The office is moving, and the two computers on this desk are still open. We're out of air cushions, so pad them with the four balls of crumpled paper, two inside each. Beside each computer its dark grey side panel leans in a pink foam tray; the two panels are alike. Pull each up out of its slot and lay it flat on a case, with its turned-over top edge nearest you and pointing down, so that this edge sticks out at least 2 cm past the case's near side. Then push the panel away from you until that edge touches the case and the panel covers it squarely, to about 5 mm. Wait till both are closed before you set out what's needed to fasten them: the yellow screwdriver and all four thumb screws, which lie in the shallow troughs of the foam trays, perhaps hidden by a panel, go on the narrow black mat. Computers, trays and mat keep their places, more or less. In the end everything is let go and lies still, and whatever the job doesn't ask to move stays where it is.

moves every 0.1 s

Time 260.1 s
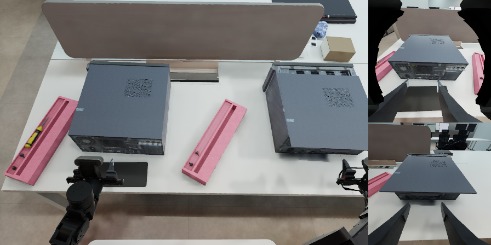C560 R639697332503533594600499497060 L430697332505533594600500495059

hold
hold
R501510503490500500500
R501519506480500501500
R500532508469501501500
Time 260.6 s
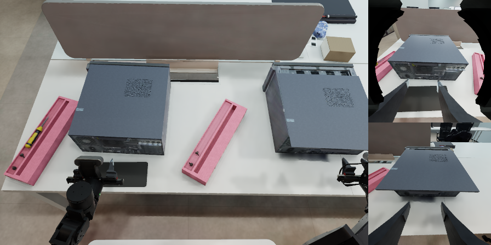C560 R640700334503547588600500497060 L430697332505533594600500495059

R499539508462501502500
R499540507462501502500
R499537504464500502500
R500525508475500501500
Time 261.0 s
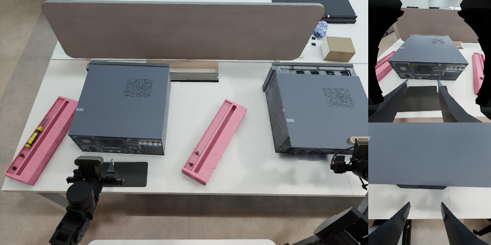C560 R640712339501580560600501498060 L430697332505533594600500495059

R500515513485500500500
R500506516494501499500
R501503517497501499500
R502500518
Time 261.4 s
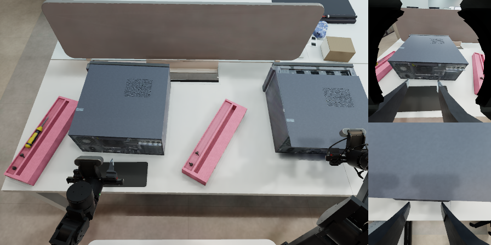C560 R640715345501585552600501497060 L430697332505533594600500495059

R502497520
R501496527
R499495533504499498500
R498493534505498498500
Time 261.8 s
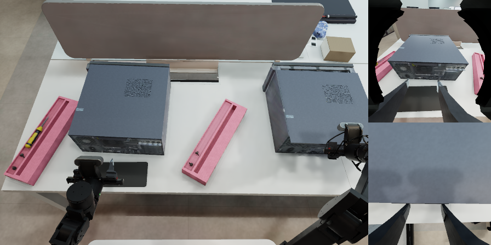C560 R640716350502588548600500496060 L430697332505533594600500495059

R498492534506498499500
R498490533506498499500
R497488533506498499500
R497489525505498499500
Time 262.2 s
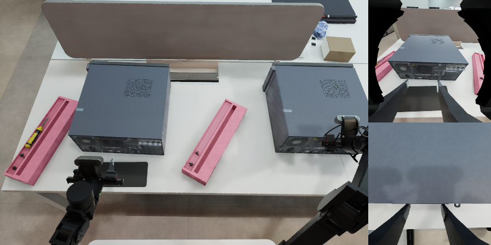C560 R640717356501589546600501496060 L430697332505533594600500495059

R497488522507498498500
R497493511509498498500
R497497500510498498500
R496494485510498499500
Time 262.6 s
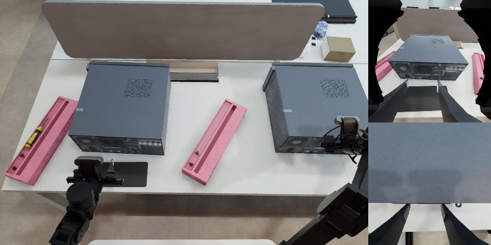C560 R639717356501586551600501496060 L430697332505533594600500495059

R496491470507498499500
R501480465516499497500
R501473469526499497500
R501464471535499496500
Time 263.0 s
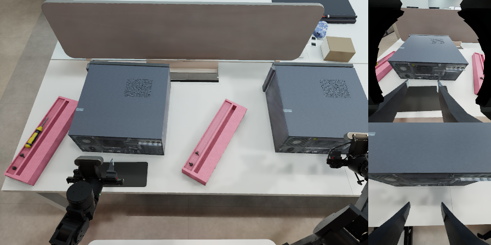C560 R639710342502572570600502495060 L430697332505533594600500495059

R501460471539498495500
R500463475536498495500
R500467479531498495500
R499479490518498497500
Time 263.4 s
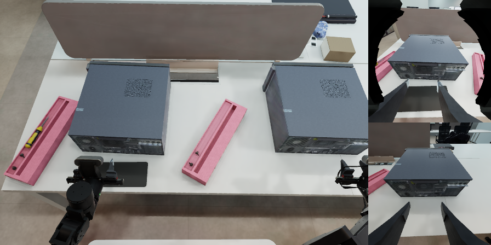C560 R640699332504537593600501496060 L430697332505533594600500495059

R499489498508499498500
R498497501
hold
hold
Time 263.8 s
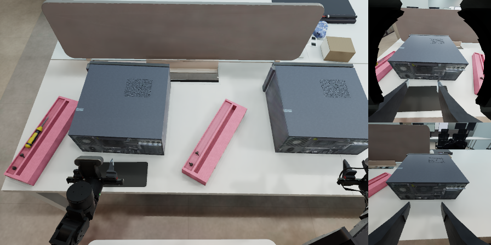C560 R640697331504533594600500496060 L430697332505533594600500495059

hold
hold
hold
hold
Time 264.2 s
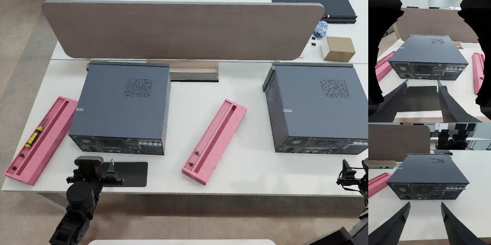C560 R639697332504533594600500496060 L430697332505533594600500495059

hold
R484504502496497499500 L483505503496495498500
R467508504493495498500 L465509505491491496500
R450514505489493496495 L447515507485486494494
R443519505486492495495 L440518508482484491494
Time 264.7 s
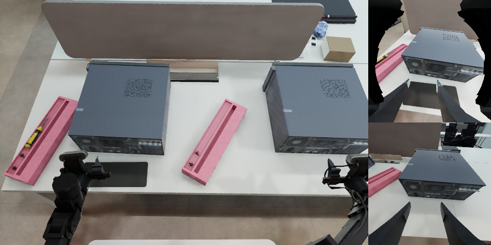C560 R624699333497540591600496505057 L414700334493545589599494511056

R439520505485491495494 L437520507481483490492
R438521505484492495500 L437520507481484490495
R439520505484492495495 L437520507481484491494
R440520504484492495500 L437520506481483491495
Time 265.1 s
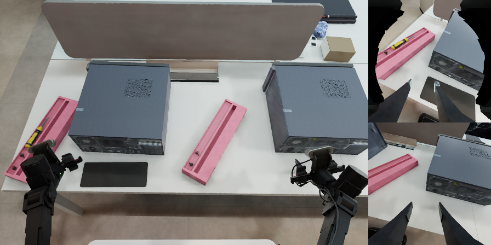C560 R598705336487556582597491521050 L388706338480567571592487537047

R441521504484493496500 L437519505481483491493
R441520503484494495500 L437519505481483491495
R441519504484494495494 L437519504481483491493
R442518504484494495494 L437519503480482491495
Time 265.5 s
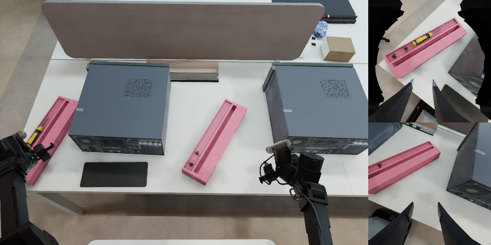C560 R572712338481572567592490537045 L362713342475584548580489560038

R443517506485494494494 L437519502480481490494
R443517506485494494500 L438519501480481490500
R443516506486494494495 L448518498482483491495
R442516505486494494500 L458515496484485492500
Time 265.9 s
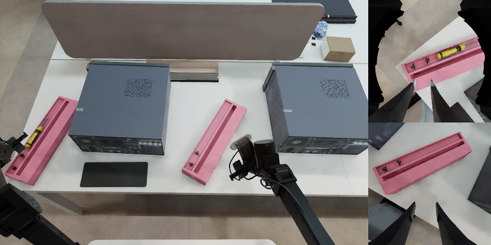C560 R547717340478584550586492550039 L337719345477594524563496577032

R442516505486494493495 L480509494489491495500
R443516506486493493500 L497505491494496497500
R443516505486493493495 L503500493497499498500
R443516505486493493500 L502499497
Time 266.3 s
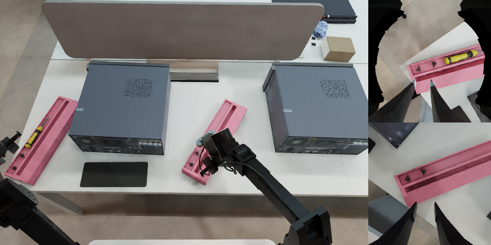C560 R521723342479592532578496562033 L334720344478596517559499581031

R452514503487493494500 L502500497
R462512502489495494500 L503502496
R481507499493497495500 L502501497
R497504498497500497500 L501501498
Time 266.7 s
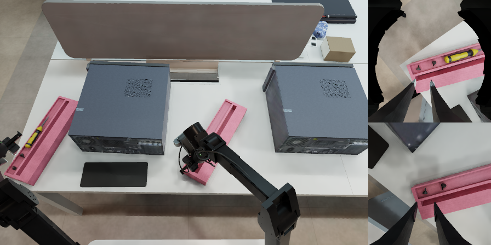C560 R507727343482596520574499568032 L335720343479597516559500581031

R504501498
R504500500
R504501500
R504500500
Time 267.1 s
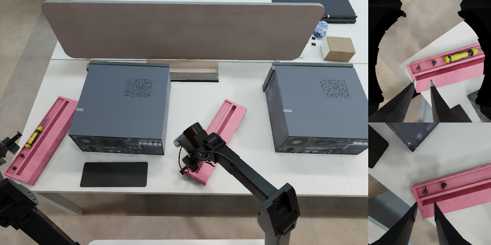C560 R507727343482596520574500567032 L335720343479597516559500581031

R504501500
R503500500
hold
hold
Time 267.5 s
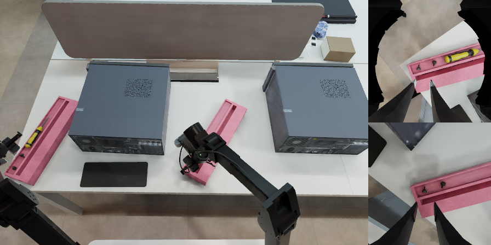C560 R508727343484597520574499567032 L335720343479597515559500581031

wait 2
R497511499500496500500 L496509495500497500500
R495522497500492500500 L492520490500494500500
R493528500500493500500 L488524489501492501500
R492529504500496500500 L487522492502493502500
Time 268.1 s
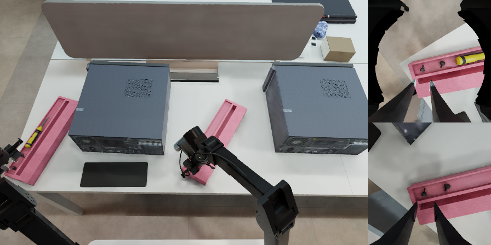C560 R508734342484597519571498571032 L333729339480597512553500585031

R492523505 L489521499502496502500
R493518503 L490521504502498502500
R495509502 L492519506
R497505501 L494518504
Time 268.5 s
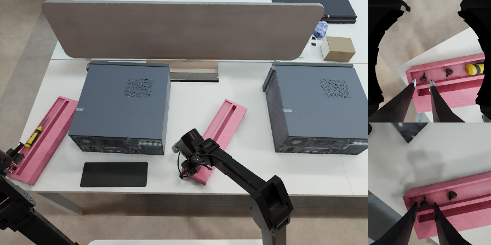C560 R506740343483597519570498571032 L330737339478597513551500586031

R498502500500499501468 L495509503501500501469
R498502500500499501468 L497503502501500501469
R499502499499499501483 L498501501501500500484
R498502499499499501489 L499501501500500500489
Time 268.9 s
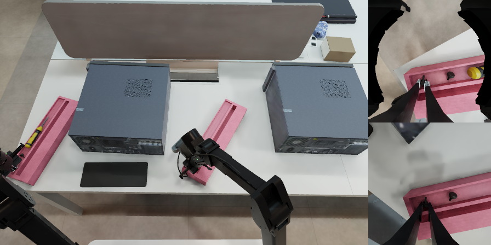C560 R506740343483597519570499572012 L330738339478597513550500586012

R499502499500499500489 L499501501500500500489
R499502499500499500489 L499501501500500500489
hold
hold
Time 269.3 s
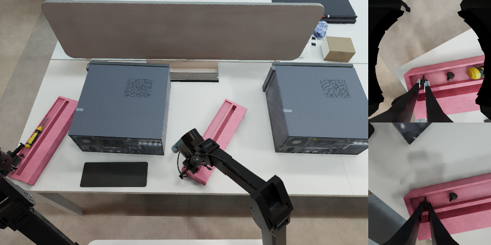C560 R506740344482597519569499572012 L329738339478597513550500586012

hold
hold
R500486498 L503485499
R501471496 L506470498500501500490
R491466494501499501490 L518466498502505501490
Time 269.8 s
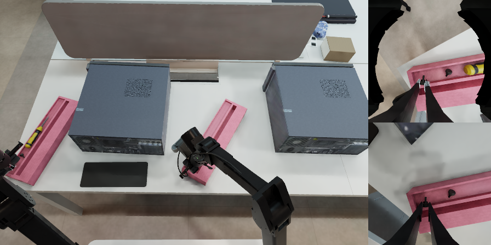C560 R506735343483597518569499573012 L331733338478597513551500586012

R481467494503498503490 L528469498503509502490
R463481491504497505490 L547483501504515503490
R451490490504496506490 L558495504506520504490
R437495491506495507490 L567499507507524505490
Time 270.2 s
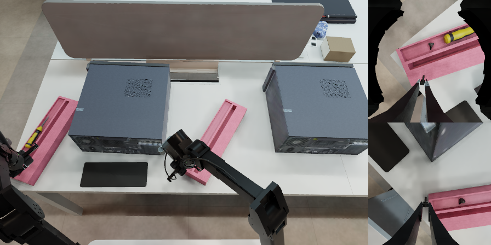C560 R490730338476595520563500577012 L350729337479595521566499575012

R431498491507495508490 L568498509509525506490
R429497492508495509490 L569498508509526506490
R430496493508496509490 L569498507509526505490
R442498496507497508490 L569499506509525505490
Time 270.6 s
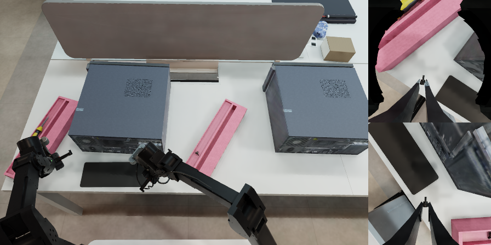C560 R464732333464590524556500583012 L378729339482592535587498549012

R454501498506498507490 L570499506509525505490
R472512501504500504490 L558502506508521504490
R484521504503501503490 L546504506507517503490
R493527505502501502490 L527516504505510503490
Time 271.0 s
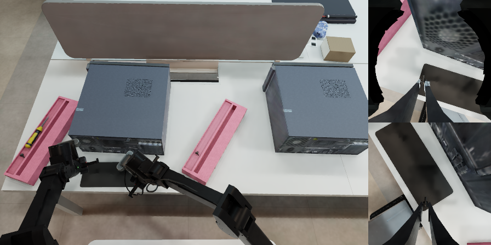C560 R454741331460588526553500585012 L399732340489588546597498526012

R496528505502501502490 L516525504504506502490
R496518505502501502490 L505530504503503502490
R496509505502501502490 L501531504502502501490
R497499505502502502490 L500522505
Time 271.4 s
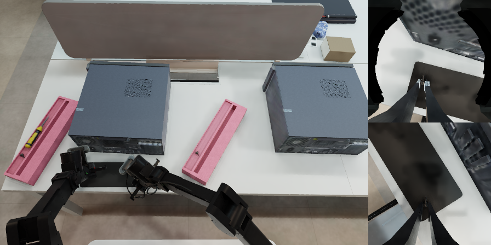C560 R453749331460588526553500585012 L402745340490588546597499522012

R497498504502502502490 L500514504
R497498504502501502519 L500504504503501501519
R498497505502501501519 L500501503502501501519
R499497504502501501513 L500499503502501501514
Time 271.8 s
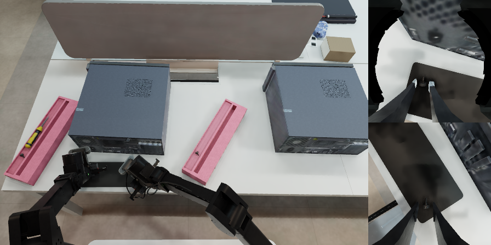C560 R453749331459587526553500585028 L402747341490587548597499522029

R500497503
R500497504
R500497503
R500497503
